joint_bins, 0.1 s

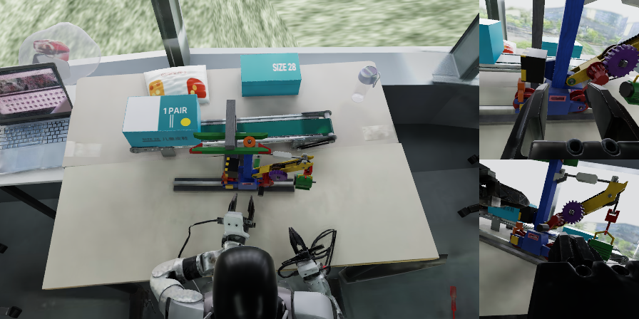R joints 24 -27 10 -16 2 -46 -2, 209 -127 127, 89 37 28, 29 -92 27, 0. L joints -39 33 -59 -35 -44 9 71, 301 1 154, 98 -20 -3, -19 -97 15, 38. Camera -30 8 1063, 45 0 -90, -3 -100 -2

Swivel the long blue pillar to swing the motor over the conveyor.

128 128 128 128 128 128 128 0 128 155 140 113 99 134 124 117
